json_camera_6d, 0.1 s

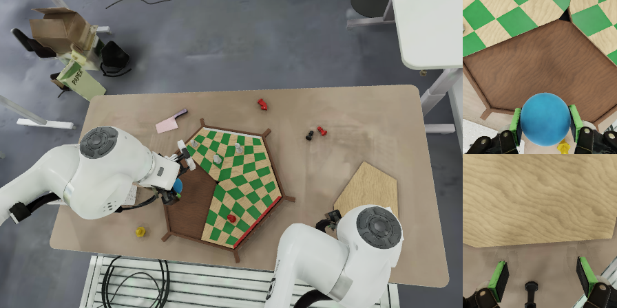R 299 240 758, 19 35 92, 35 85 -39, 82. L -174 98 809, 19 34 92, 47 79 -39, 57. Camera 853, -19 -34 -92
{"right": {"position": [0.299, 0.240, 0.758], "rotation": [0.917, -0.396, -0.040, 0.350, 0.850, -0.394], "gripper": 0.082}, "left": {"position": [-0.174, 0.098, 0.809], "rotation": [0.861, -0.509, 0.005, 0.470, 0.792, -0.389], "gripper": 0.057}}

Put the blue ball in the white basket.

{"right": {"position": [0.299, 0.240, 0.758], "rotation": [0.917, -0.396, -0.040, 0.350, 0.850, -0.394], "gripper": 0.082}, "left": {"position": [-0.230, 0.083, 0.807], "rotation": [0.757, -0.648, 0.088, 0.627, 0.682, -0.375], "gripper": 0.017}}
